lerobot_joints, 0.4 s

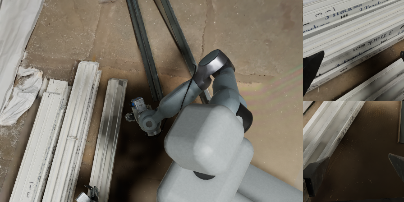R joints -29 42 -51 102 104 18 72, 420 -282 143, 45 -33 -83, -57 -82 1, 86. L joints 92 -76 -28 -115 -10 29 2, 422 204 228, 81 -13 -57, -16 -99 0, 101. Camera -6 314 1836, 21 -36 -91, -87 -49 0
{"right_j1.pos": -28.8, "right_j2.pos": 42.0, "right_j3.pos": -51.4, "right_j4.pos": 101.7, "right_j5.pos": 103.5, "right_j6.pos": 17.8, "right_j7.pos": 72.1, "right_grip.pos": 85, "left_j1.pos": 91.7, "left_j2.pos": -76.3, "left_j3.pos": -28.2, "left_j4.pos": -115.2, "left_j5.pos": -9.5, "left_j6.pos": 29.4, "left_j7.pos": 1.7, "left_grip.pos": 100}

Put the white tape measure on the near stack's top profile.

{"right_j1.pos": -32.7, "right_j2.pos": 38.5, "right_j3.pos": -50.2, "right_j4.pos": 102.7, "right_j5.pos": 104.6, "right_j6.pos": 24.9, "right_j7.pos": 72.6, "right_grip.pos": 85, "left_j1.pos": 91.7, "left_j2.pos": -76.3, "left_j3.pos": -28.2, "left_j4.pos": -115.2, "left_j5.pos": -9.5, "left_j6.pos": 29.4, "left_j7.pos": 1.7, "left_grip.pos": 100}
